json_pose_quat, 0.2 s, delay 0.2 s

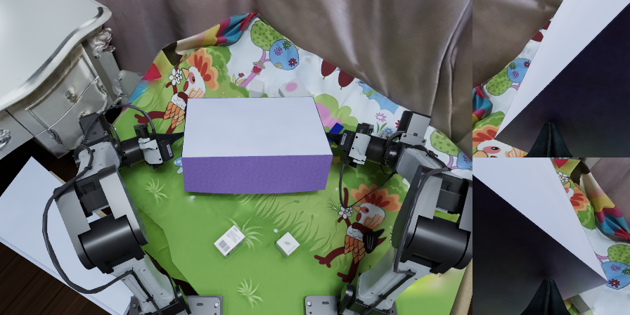R 389 -169 133, 47 84 -26, 77 -25 59, 0. L 388 191 148, 46 -86 -22, -75 -25 -61, 0. Camera -33 51 928, 42 0 -91, -1 -100 -1
{"right": {"position": [0.389, -0.169, 0.133], "rotation": [0.123, -0.518, -0.600, -0.597], "gripper": 0.000}, "left": {"position": [0.388, 0.191, 0.148], "rotation": [0.127, 0.499, -0.599, 0.613], "gripper": 0.000}}

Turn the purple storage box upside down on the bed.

{"right": {"position": [0.354, -0.156, 0.102], "rotation": [0.186, -0.519, -0.571, -0.608]}, "left": {"position": [0.356, 0.179, 0.101], "rotation": [0.182, 0.522, -0.573, 0.605]}}
